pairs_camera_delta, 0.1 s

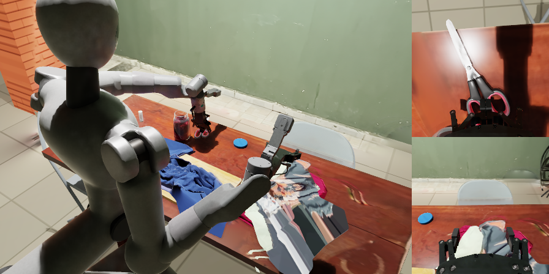R 247 38 1051, 47 -25 85, 87 30 -40, 70. L -17 -30 1518, 9 67 73, 84 35 -42, 0. Camera 891, 0 -81 -59

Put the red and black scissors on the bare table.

L: position x=+1 y=+0 z=-1 rotation rx=-0.1 ry=+0.1 rz=-0.1
